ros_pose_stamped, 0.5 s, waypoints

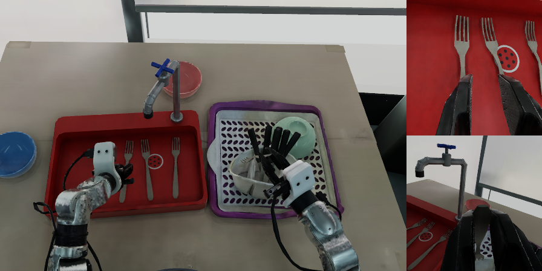R 342 -165 279, 86 51 1, 50 -85 15, 14. L 421 145 71, 71 -26 -65, -8 -95 30, 24. Camera 12 2 885, 52 -6 -85, -3 -100 6
right_pose: {position: {x: 0.3419, y: -0.1653, z: 0.2790}, orientation: {x: -0.661, y: -0.235, z: -0.699, w: 0.137}}
right_gripper: {position: 0.0141}
left_pose: {position: {x: 0.4208, y: 0.1449, z: 0.0714}, orientation: {x: 0.909, y: 0.023, z: 0.388, w: 0.152}}
left_gripper: {position: 0.0244}

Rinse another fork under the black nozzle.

right_pose: {position: {x: 0.3580, y: -0.2346, z: 0.2874}, orientation: {x: -0.761, y: -0.116, z: -0.632, w: 0.090}}
right_gripper: {position: 0.0000}
left_pose: {position: {x: 0.4249, y: 0.1521, z: 0.0594}, orientation: {x: 0.928, y: -0.013, z: 0.372, w: 0.037}}
left_gripper: {position: 0.0241}
